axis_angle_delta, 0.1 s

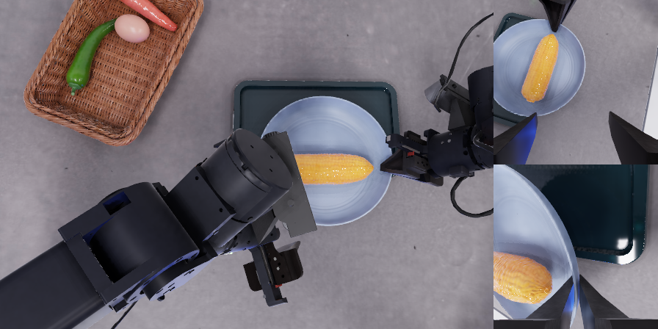R 325 -203 61, 5 56 -83, -12 -82 -56, 5. L 229 -35 201, 19 -51 -84, -96 -29 -4, 64. Camera 135 8 752, 27 0 -96, 0 -100 1

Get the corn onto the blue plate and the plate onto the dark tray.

right position: 3.0 0.1 -0.5; rotation: -0.06 0.98 -0.21 0.4; gripper: 0.0
left position: -0.3 1.1 1.3; rotation: -0.23 -0.12 0.97 4.6; gripper: 6.4
